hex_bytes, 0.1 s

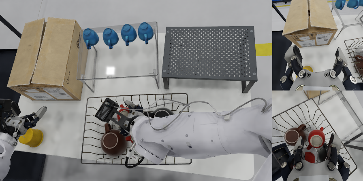R -181 751 217, -54 69 48, 57 -11 81, 76. L -512 704 256, 15 42 90, 99 0 -16, 106. Camera 887, -17 91 37, 98 18 0

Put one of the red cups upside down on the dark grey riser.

80080480680080080050280080080080080080000D
